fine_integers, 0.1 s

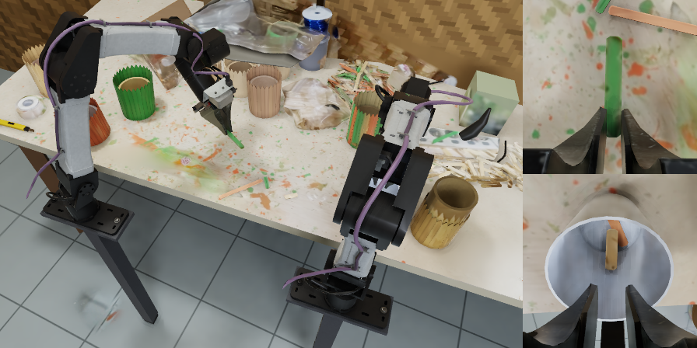R 258 -332 115, 30 -2 -95, -10 -100 -1, 19. L 278 54 125, -29 -69 -67, -87 48 -11, 10. Camera -362 -270 852, 58 21 -79, 34 -94 0
25813,-33176,11483,30912,-1491,4834,1875,27842,5424,12498,11654,-20923,6593,979

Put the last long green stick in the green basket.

25666,-31831,15450,30465,-2810,6231,1861,29259,9765,15811,14235,-20893,7461,0
